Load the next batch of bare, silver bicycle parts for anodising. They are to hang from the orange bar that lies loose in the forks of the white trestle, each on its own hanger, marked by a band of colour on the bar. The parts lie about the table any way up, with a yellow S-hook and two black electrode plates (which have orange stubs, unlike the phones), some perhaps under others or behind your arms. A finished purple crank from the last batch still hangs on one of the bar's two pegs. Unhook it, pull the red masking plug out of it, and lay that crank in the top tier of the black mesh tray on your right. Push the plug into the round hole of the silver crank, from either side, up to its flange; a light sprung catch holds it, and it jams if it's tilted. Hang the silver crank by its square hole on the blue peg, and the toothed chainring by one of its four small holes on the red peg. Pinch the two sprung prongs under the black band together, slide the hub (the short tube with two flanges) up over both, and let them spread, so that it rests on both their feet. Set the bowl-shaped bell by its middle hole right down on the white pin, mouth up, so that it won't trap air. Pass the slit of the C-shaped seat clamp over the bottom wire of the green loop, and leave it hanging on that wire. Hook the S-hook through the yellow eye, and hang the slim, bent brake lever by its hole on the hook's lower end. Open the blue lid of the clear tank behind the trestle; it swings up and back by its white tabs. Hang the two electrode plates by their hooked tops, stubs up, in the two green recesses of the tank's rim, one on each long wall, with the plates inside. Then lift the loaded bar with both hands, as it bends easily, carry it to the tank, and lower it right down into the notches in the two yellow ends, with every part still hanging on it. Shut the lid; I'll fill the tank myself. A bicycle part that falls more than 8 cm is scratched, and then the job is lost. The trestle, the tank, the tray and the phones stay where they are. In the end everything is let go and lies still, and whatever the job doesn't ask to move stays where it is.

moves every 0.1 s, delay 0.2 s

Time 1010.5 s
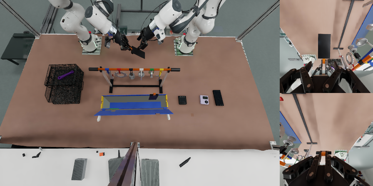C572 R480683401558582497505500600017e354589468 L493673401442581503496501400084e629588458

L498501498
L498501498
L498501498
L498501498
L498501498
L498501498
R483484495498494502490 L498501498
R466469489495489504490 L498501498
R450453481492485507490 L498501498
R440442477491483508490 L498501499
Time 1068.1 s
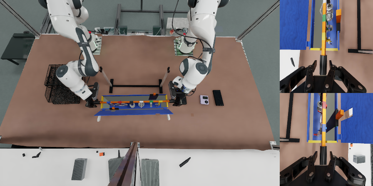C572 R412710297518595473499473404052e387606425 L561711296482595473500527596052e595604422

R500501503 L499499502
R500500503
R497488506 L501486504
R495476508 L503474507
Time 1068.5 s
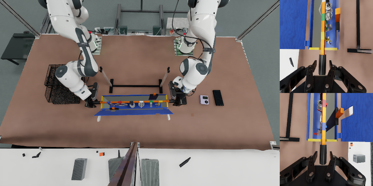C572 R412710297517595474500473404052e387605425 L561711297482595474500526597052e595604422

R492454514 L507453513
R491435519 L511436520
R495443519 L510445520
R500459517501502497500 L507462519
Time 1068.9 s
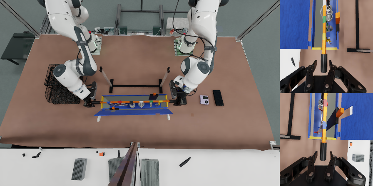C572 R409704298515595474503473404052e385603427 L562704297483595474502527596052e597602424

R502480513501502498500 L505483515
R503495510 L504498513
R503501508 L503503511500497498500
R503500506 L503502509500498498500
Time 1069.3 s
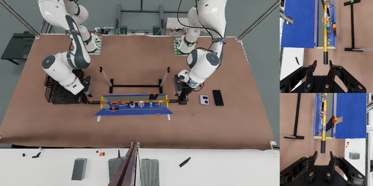C572 R408694300517595474503474404052e382599432 L563694299481595474502526596052e602599429

R503497504 L502498507
R501495502 L502496504
R500495501 L502495502
R499496501 L502496501
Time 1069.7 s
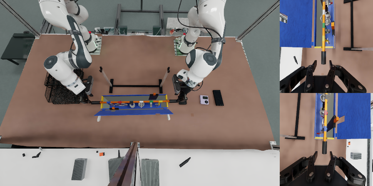C572 R409695302516596475501475403052e382599432 L563695301483595475501526597052e602598429

R499497501 L501498500
hold
hold
L499501498
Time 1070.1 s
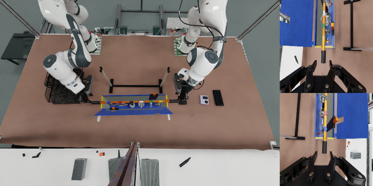C572 R408693302517595475500474403052e381599433 L564694302482595474500526596052e604597430

R501501499 L499501498
L499501498
L500501498
L500501498
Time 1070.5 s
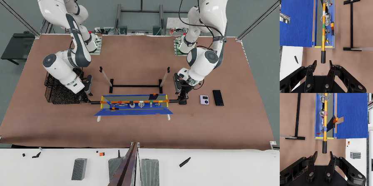C572 R408693302517595475500474403052e381599433 L564694302482595474501526596052e604597431

L500501498
L500501498
R502498496501507497500 L500501498
R503496494503515494500 L500501498
R505494491504520491500 L500501498
R506491489505523489500 L500501498
R507490487505524488500 L500501498
R507490486506524488500 L500501498
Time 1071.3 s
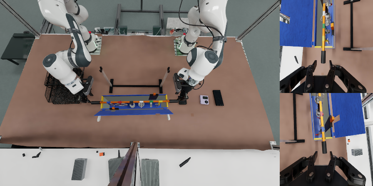C572 R409692302518595474483477404052e381599433 L564694302482595474501526596052e604597431

R508491485507524488500 L500501498
R508492485508523488500 L500501498
R509494484508523488500 L500501498
R509495482508523488500 L500501498
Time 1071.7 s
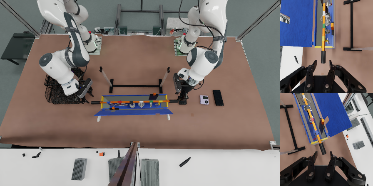C572 R410689300522594473458484411052e381599433 L564694302482595474501526596052e604597431

R509496481509524488500
R509497481509524488500
R508496481509523488500
R508496480509523488500
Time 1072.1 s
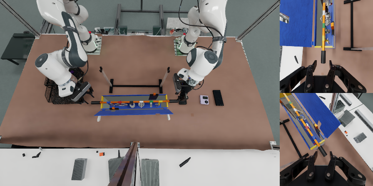C572 R411686297526593473436496423052e382599432 L564694301483595474501526596052e603597430

R508496481510523488500
R508495480510523488500
R508495480510522489500
R508495480510522489500
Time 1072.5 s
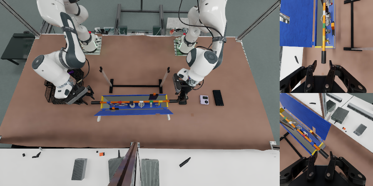C572 R413684295530592473420509441052e383601430 L564694301483595474501527596052e603598430

R508495480510522488500
R508496480510522488500
R508496480511522488520
R508496480511522488520
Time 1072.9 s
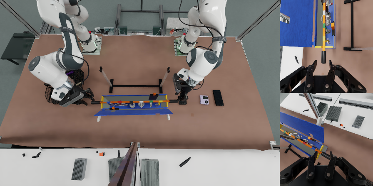C572 R414681292533590473410522463052e384602428 L564694301483595474501527596052e603598430

R509495480511522488528
R509495480511522488515
R509495481511521488508
R509495481512521488500
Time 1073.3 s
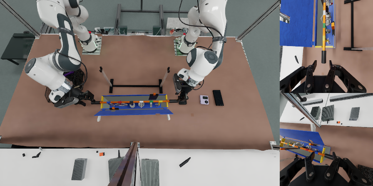C572 R415679289537589473407535487080e384604426 L564694301483595474501527596052e603598430

R509496481512521488500
R509496480512521488500
R509496480512520488500
R509496480512520488500
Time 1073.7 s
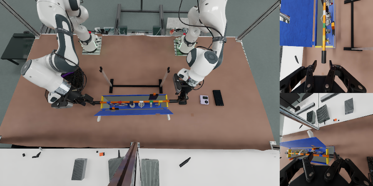C572 R417677287541588474412545513080e385606424 L564694301483595474501527596052e603598430

R509495480513520488500
R509495481513520488500
R509495481513520488500
R510496481513520488500
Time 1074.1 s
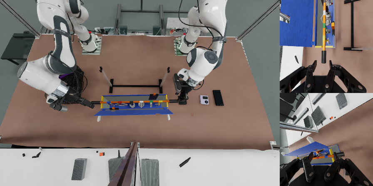C572 R418674284544586474423551537080e385608421 L564694301483595474501527596052e603598430

R510496481513519488500
R510496481513519488500
R510496481514519488500
R509496481514519488500
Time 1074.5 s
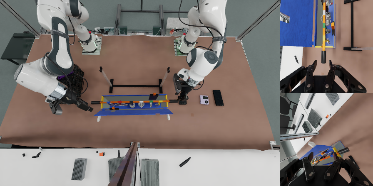C572 R419672281548584474439553559080e385610418 L564694301483595474501527596052e603598430

R509496481514519488500
R510496482514518489500
R510496482514518488500
R511496482515518488500
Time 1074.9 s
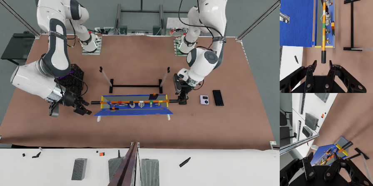C572 R420669278551582474460549577080e385612416 L564694301483595474501526596052e603598430

R510496482515518488500
R510497482515518488500
R510497482515517488500
R511497483515517488500
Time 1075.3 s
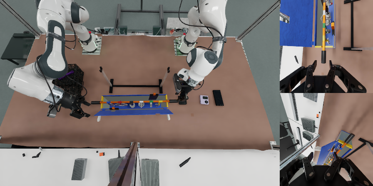C572 R421667275554580474483540590080e384615413 L564694301483595474501526596052e603598430

R510499486511511491500
R509501489507505494500
R508503491503501495500
R508503493502499496500
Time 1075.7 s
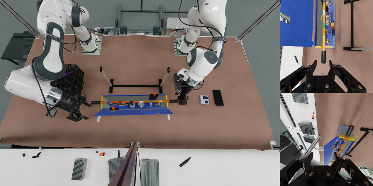C572 R422665273556579475500531595080e384617410 L564694301483595474501526596052e603598430

R507504494501498496500
R507503494501498496500
R505503494501498497500
R504500494
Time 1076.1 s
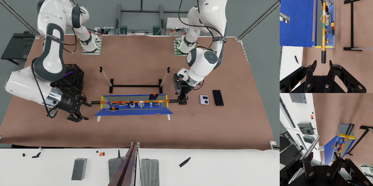C572 R423666273557578476501529596080e384619409 L564694301483595474501526596052e603598430

R503497496
R503495498
R502495500
R501496502
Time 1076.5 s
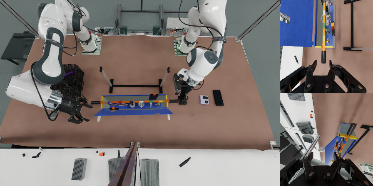C572 R424667271559577477500528596080e383622406 L564694301483595474501526596052e603598430

R500498502
R499500502
R499500502
R499500502
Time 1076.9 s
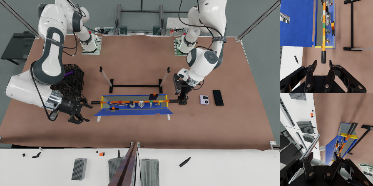C572 R424666270559577477500529596080e383622406 L564694301483595474501526596052e603598430

R499500502
R499500502
R499500502
R499500502
R499500502
R499500502
R509510499
R519520496
R529529493
R535536488498501501500
R533535484497501501500
R529531484497502501500
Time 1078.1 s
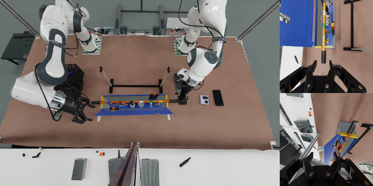C572 R429671271560577479499527596080e384624405 L564694301483595474501526596052e603598430

R522524484497501501500
R517518484497501501500
R512508490495501501500
R508501496494501501500
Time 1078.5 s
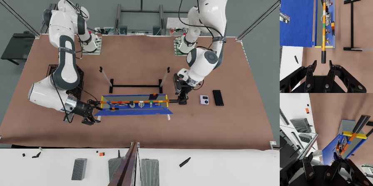C572 R436680269560577478499527596080e387627404 L564694301483595474501526596052e603598430

R506495502492501500493
R504492509491500500493
R501490515491500500489
R499488519491500500500
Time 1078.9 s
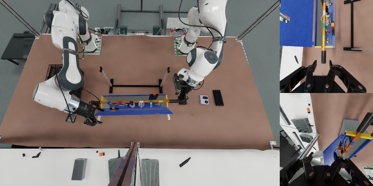C572 R438680268559577474501532595073e389626406 L564694301483595474501526596052e603598430

R498489522492499500492
R499492524492499500500
R498494524492499500493
R499497525493499500500
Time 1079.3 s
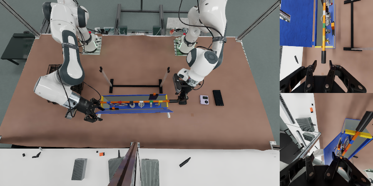C572 R438676272559574468501538592065e390618412 L564694301483595474501526596052e603598430

R498498526493499500494
R498500527494498500500
R498502526494498500495
R498503525494498500500
